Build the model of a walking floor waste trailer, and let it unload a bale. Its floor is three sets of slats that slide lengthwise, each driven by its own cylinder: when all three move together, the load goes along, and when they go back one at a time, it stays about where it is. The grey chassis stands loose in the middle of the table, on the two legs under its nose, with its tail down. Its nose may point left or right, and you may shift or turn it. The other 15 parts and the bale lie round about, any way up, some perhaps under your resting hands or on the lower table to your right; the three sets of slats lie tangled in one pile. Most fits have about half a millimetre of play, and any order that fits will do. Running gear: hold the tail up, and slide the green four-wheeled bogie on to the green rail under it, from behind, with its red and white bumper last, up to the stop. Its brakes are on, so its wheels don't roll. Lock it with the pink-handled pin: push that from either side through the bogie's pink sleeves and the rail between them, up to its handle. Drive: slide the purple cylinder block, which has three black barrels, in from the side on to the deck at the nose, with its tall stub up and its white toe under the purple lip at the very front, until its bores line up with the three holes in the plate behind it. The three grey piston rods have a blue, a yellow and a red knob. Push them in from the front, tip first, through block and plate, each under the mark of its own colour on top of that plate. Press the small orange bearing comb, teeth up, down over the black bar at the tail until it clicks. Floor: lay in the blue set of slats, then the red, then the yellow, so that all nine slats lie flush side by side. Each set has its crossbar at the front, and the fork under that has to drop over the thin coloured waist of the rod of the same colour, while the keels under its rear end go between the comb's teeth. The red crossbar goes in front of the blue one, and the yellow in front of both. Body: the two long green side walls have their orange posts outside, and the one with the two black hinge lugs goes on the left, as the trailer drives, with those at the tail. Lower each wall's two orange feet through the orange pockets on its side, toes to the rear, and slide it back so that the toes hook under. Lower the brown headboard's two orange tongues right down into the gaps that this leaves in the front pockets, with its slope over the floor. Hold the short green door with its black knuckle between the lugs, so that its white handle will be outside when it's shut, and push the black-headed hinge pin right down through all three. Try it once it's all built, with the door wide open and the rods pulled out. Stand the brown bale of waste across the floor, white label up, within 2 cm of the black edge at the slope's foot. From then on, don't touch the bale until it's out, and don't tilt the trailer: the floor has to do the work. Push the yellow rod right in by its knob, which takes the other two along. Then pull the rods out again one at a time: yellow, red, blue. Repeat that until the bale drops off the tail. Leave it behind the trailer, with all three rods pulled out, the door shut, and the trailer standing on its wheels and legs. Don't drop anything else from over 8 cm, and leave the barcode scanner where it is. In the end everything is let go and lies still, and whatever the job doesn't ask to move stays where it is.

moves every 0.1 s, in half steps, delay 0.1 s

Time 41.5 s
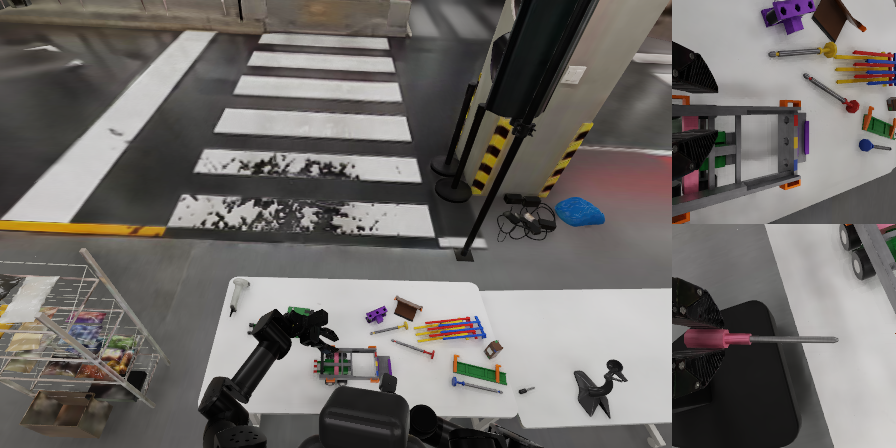C546 R532824320480598502593520469017e623756285 L512820392571570498499499400034e436756315

R440520518505474503490e459516558
R443522528505476503490e458512564
R455520528504480501490
R467518525502486500490
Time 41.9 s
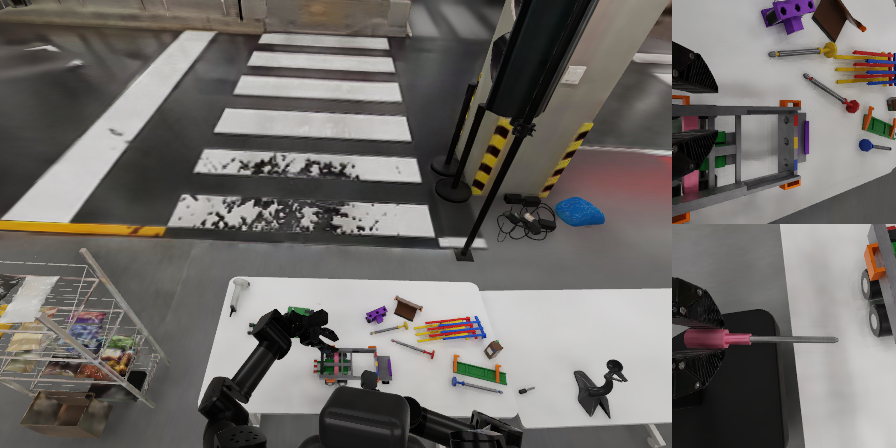C546 R520827323477597501596523486017e616759293 L512820392571570498499499400034e436756315

R475516522502490500490
R480514519502492502490
R484512514502492502490e490492532
R487508512500494500490e492490531
